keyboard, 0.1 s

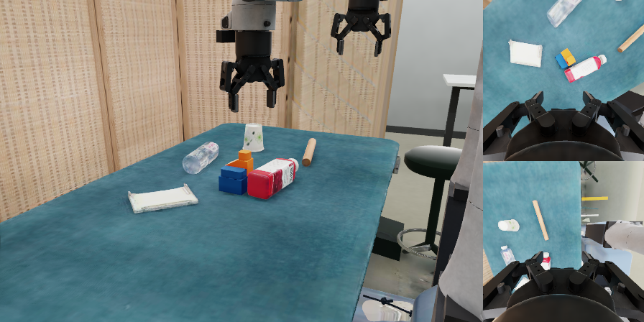R 305 50 1069, -1 100 1, 88 2 -48, 85. L 25 151 844, 0 100 2, 86 -1 52, 85. Camera 372, 0 31 95, 100 0 0

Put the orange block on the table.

L> a3 f6 w11 q3
